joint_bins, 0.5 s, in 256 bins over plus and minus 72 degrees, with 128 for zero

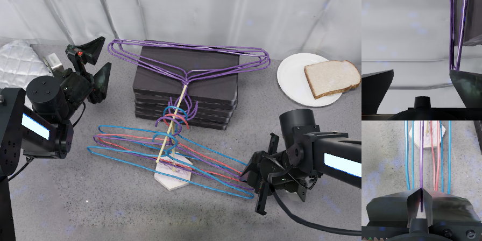R joints 4 100 44 -21 -26 116, 293 -148 120, 14 46 -88, 95 -31 -1, 4. L joints -2 131 59 74 26 -90, 544 157 228, 88 -47 0, 0 -1 -100, 85. Camera -3 1 872, 51 -2 -86, -1 -100 1

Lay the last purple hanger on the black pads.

128 127 128 127 128 128 0 128 128 128 128 128 128 233
